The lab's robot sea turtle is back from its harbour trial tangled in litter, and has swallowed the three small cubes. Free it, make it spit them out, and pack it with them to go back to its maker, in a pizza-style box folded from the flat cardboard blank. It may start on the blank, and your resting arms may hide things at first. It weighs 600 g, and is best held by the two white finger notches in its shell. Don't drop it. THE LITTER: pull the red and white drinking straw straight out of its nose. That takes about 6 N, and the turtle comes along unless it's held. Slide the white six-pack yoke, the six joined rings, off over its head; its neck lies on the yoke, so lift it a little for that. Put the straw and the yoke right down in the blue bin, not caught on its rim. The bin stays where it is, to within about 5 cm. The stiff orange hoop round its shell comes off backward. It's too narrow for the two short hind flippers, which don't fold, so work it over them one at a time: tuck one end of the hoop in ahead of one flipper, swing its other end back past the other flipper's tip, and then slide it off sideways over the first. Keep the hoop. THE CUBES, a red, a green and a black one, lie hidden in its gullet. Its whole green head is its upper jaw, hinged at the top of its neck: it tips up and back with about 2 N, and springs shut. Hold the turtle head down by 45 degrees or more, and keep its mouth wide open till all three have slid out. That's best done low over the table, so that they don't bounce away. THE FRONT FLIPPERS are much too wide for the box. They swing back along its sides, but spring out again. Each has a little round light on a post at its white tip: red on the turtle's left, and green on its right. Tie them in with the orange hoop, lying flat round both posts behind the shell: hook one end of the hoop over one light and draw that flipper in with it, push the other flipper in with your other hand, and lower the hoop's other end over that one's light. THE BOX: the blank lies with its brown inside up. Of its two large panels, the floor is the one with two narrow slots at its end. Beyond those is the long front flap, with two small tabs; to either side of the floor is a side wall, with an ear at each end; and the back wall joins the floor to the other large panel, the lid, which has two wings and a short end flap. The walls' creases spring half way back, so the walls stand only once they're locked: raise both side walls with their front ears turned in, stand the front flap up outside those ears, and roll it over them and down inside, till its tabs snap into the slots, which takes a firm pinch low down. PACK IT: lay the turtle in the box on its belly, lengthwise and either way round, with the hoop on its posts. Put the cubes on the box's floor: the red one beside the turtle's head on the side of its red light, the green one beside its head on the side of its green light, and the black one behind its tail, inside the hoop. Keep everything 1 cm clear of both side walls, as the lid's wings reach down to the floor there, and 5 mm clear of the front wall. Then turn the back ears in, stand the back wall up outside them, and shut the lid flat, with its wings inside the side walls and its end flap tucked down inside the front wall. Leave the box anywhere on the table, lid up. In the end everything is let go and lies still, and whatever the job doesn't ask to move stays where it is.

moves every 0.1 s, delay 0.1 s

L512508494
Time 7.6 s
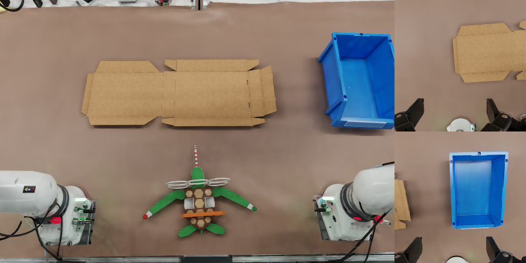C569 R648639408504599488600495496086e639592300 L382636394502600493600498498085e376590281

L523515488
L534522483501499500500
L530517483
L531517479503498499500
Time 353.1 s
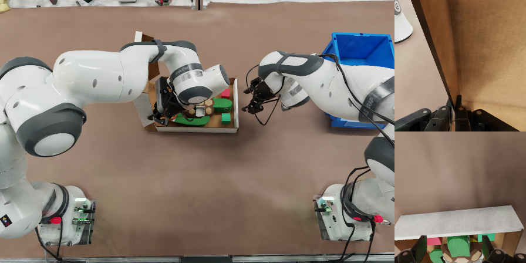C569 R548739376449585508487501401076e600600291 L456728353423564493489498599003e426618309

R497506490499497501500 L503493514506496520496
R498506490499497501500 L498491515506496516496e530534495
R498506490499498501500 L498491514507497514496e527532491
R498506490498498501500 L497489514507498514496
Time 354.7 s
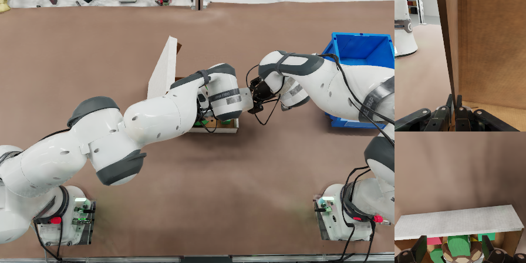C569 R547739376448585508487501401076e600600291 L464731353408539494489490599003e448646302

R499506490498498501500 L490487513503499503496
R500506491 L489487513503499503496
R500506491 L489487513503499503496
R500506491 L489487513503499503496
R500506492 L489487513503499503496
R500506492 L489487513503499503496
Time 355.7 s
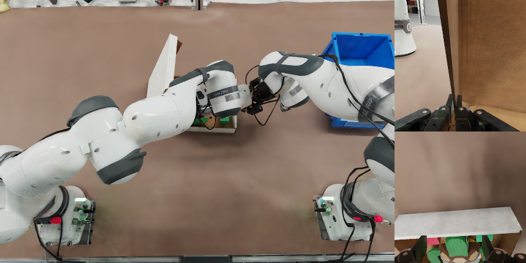C569 R547739375447585507488500401076e600600291 L462730355408538493488488599003e448646302

R502504495 L496491502
R501502497 L496491502
R500500498 L496491502
L496491502
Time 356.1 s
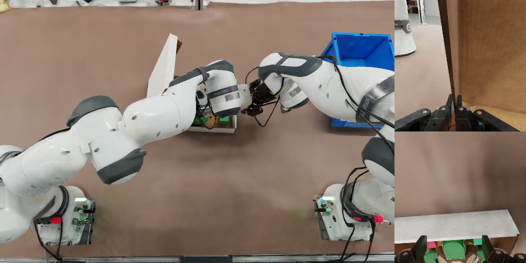C569 R547740374448585506489500401076e599601291 L462730355408538493488488599003e448646302

L496491502
L496491502
L496492502
L497494501
L498496500
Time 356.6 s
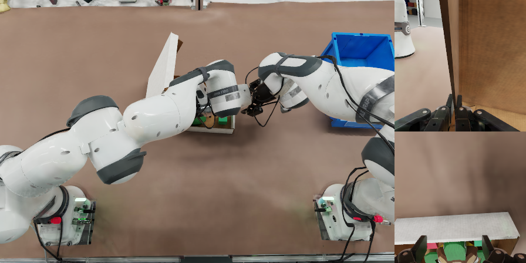C569 R547740374448585506489500401076e599601291 L461729356407537494489487598004e448646302

L499497499
L499497499
L499498499
L500498499
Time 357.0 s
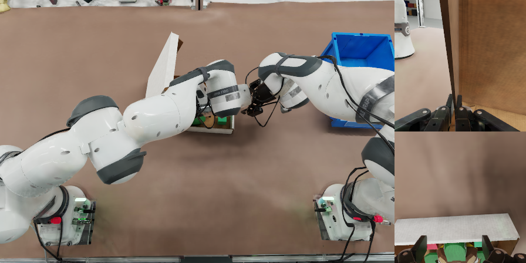C569 R547740374448585506489500401076e599601291 L461729356407536494489487598004e448646302

hold
hold
L500499499500500500540
L500499499500500500540
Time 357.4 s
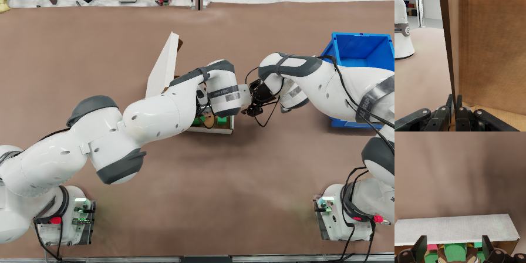C569 R547740374448585506489500401076e599601291 L461728356407536494489487598004e448646302

L500499499500500500539
L502504498499500498529
L503506498499500498517
L502506498499500498506
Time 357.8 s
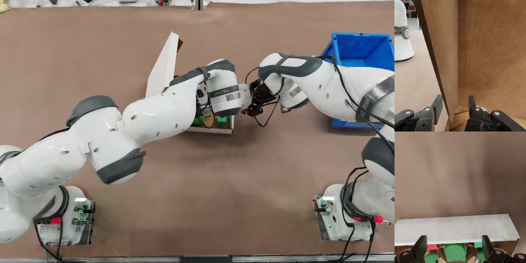C569 R547740374448585506489500401076e599601291 L460727356406534495489486598040e448645302

L502506499
L502506499
L502506499
L502506499
L502506499
L501506499
L501506500
L509510500499499496500
L518514500499499494500
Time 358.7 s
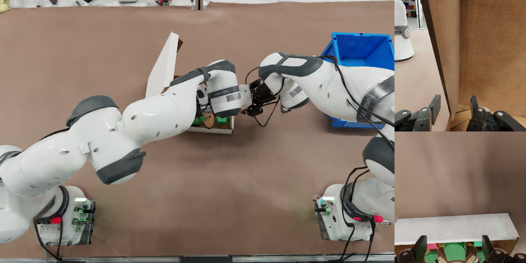C569 R547740373447585505489499401076e599601291 L461727356406535495490486599043e448645302

L526518500499499491500
L532521500499499490500e509526497
L535524498499498490500e511532496
L536525498499499491500
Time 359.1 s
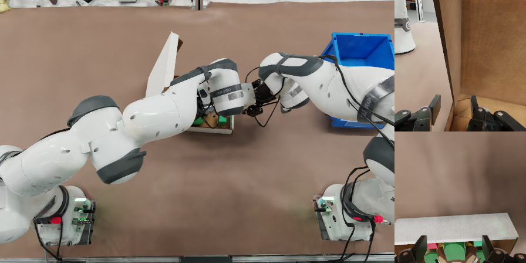C569 R547740373447585505489499401076e599601291 L466729356409542494488488599043e448646302

L533524485499501492489
L529523472498501493489
L521518472498501494490e510506476
L516514466499500495489e508497468
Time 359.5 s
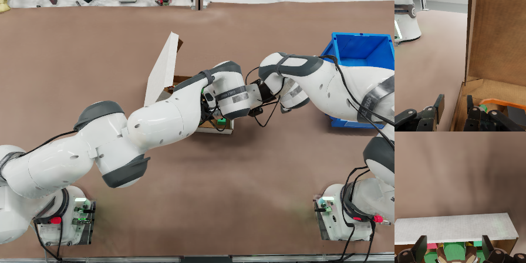C569 R547740373447585505489499401076e599601291 L476735350413550493487490599032e450650299

L511512462500500496489
L507510466500501497489
L505510461500500496488
L505508457500499495489e501482462
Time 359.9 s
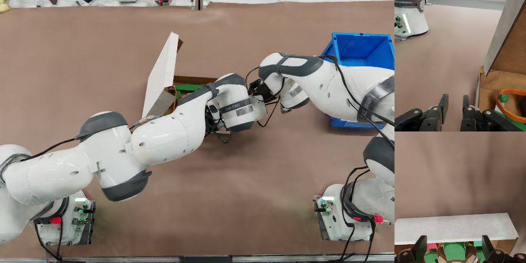C569 R547740373447585505489499401076e599601291 L479737342414551495488490599021e452649292

L503505461499498495489e501484463
L497501459500499491492
L493501457499501487492
L491500463498500488493e484456455
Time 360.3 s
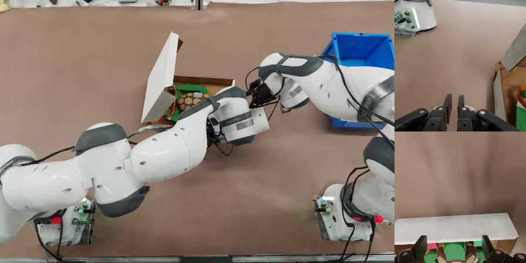C569 R547740373447585505489499401076e599601291 L481740330418557497489490599003e451643281

L478493469497500484500e470439453
L469489478497502479500
L460487484496504474500
L454484482494504472490
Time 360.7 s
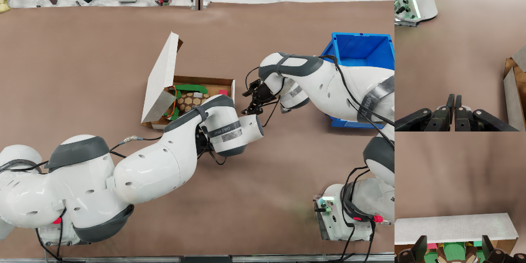C569 R547740373447585505489499401076e599601291 L478739325426567500491489599002e445630271

L450483479493504471497e409408488
L449482480493506470497e397413505
L450483482494507471500
L452485481494508471500
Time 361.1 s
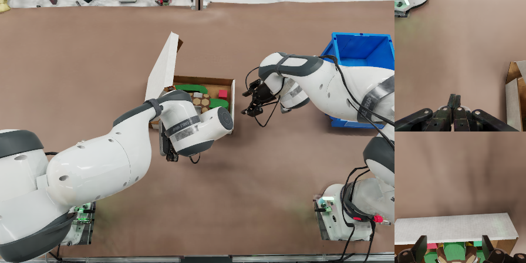C569 R547740373447585505489499401076e599601291 L465733324449586504494491599000e421605269

L456488480492507470500
L461490478490506468500e349467578
L465488487491505465500e347484559
L466481504495504461500e344497532
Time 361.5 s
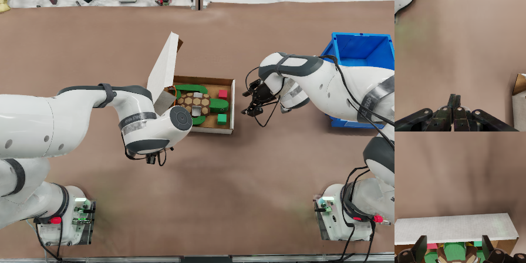C569 R547740373447585506489500401076e599601291 L452734319466594502501499600000e390593281

L464480520498503459500e348507507
L461481527498502460500e357515489
L469485518498502469500
L477491518498502475500
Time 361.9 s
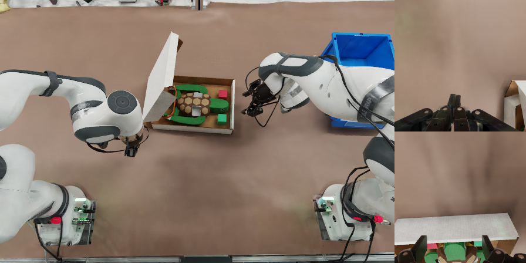C569 R547740373447585506489500401076e599601291 L440731327499600501503499600000e360593286

L486497524499502479500
L487503535499503482500
L485508543499502484500e491504504
L483509548500501485500e498502510
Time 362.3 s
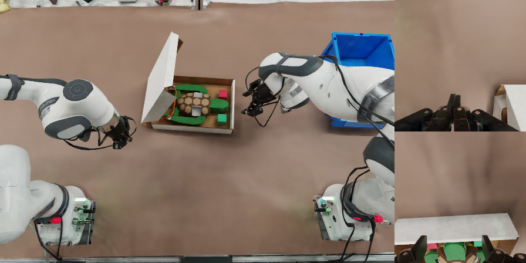C569 R547740373447585506489500401076e599601291 L436731334519598499505500600000e344596283

L483511550500500486500
L487510538500499491500
L490512540499499492500
L494514545500499493500
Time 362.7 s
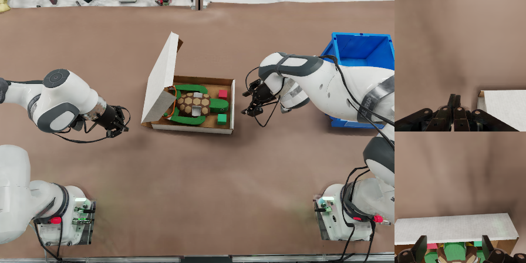C569 R547740373447585506489500401076e599601291 L432733343531595499505499600000e342598286

L495515549500500494500
L496518555501500496500
L498519559501499497500
L499516553
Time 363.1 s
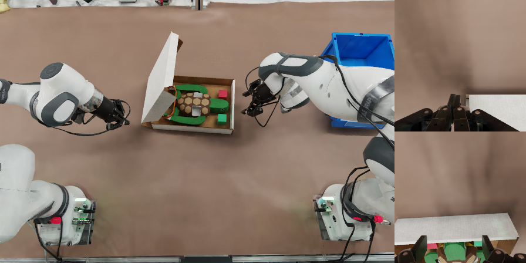C569 R547740373447585506489500401076e599601291 L432738352540592497506501600000e343600296

L502516554502499499500
L505516555
L503512548503499500500
L506511547
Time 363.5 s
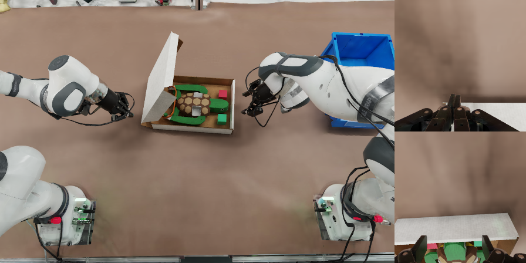C569 R547740373447585506489500401076e599601291 L433744363542591496506502600000e347603308

L508509545
L508509544
L507506537
L508505534502499497500
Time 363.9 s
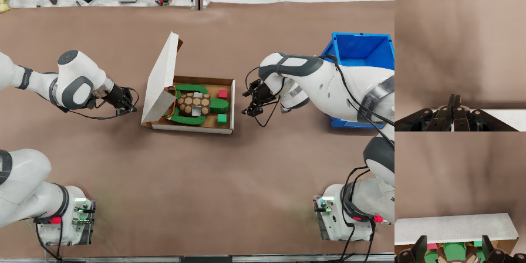C569 R547740373447585506489500401076e599601291 L435748371540592497506501600000e352605316

L507504532501499497500
L506504532502498497500e503511517
L505503531502499497500e503511516
L505503530502499498500
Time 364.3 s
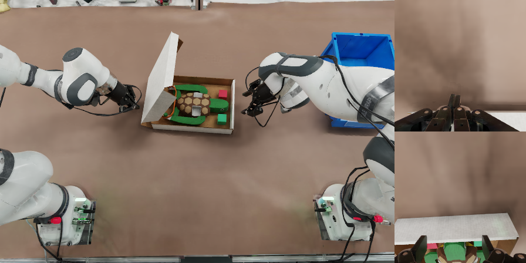C569 R547740373447585506489500401076e599601291 L437750375540592497506501600000e354608320

L505501529502499498500
L504501529502499498500
L504501529502499497500
L503500527502499497500
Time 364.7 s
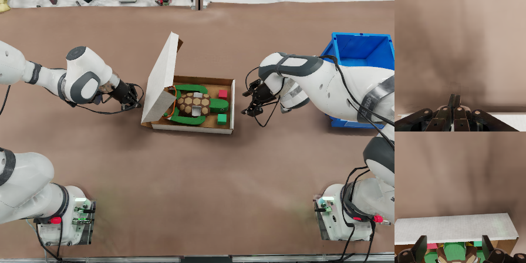C569 R547740373447585506489500401076e599601291 L438752377540592497506501600000e355609323

L502499525502499498500
L501498523502499498500
L500497522
L499497521
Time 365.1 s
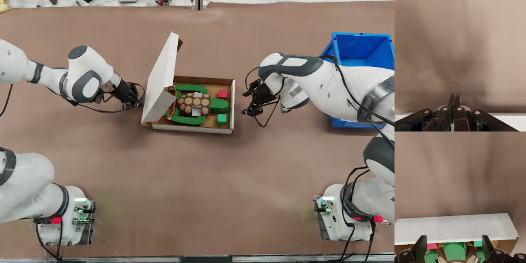C569 R547740373447585506489500401076e599601291 L439752379540591497506501600000e355610324

L498497521
L498497521
L498497521
L499497521
L499497521
L500497518
L500498514
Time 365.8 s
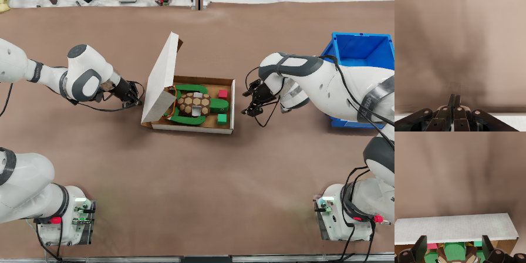C569 R547740373447585506489500401076e599601291 L439752381541591498505500600000e355610324

L500498512
L500498512
L500498512
L500498512
L500498512
L500498512
L500498511
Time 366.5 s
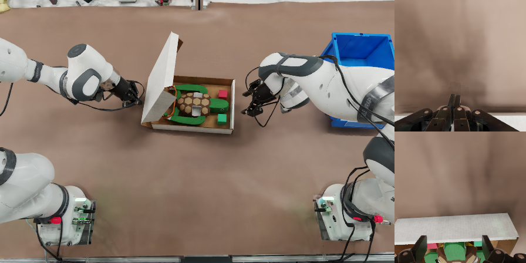C569 R547740373447585506489500401076e599601291 L439752381541591498506500600000e355611324

L501498508
L501499504
L501499502
hold
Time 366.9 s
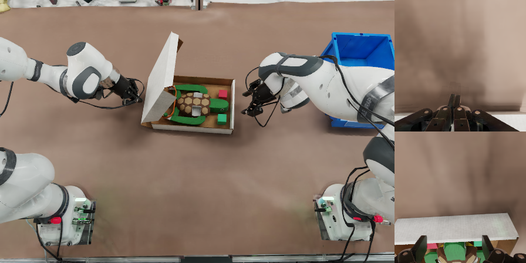C569 R547740373447585506489500401076e599601291 L439752384542591499505499600000e355611325

hold
R500511503500498500500
R499521507500497500500
R497530510500496500500 L506500500
R495535514500497500500 L511500499
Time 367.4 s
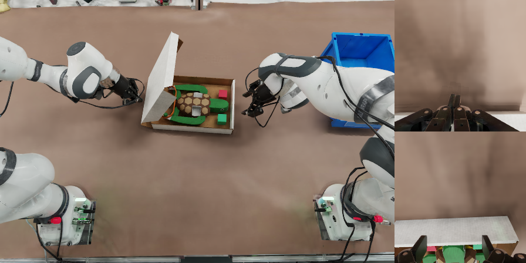C569 R547742373448585505491500400076e597602291 L439752384542591499505499600000e355611325

R495529514 L510500499
R490524512 L513500499
R485519510500499502500 L514500500
R484511508500499503500 L511500500
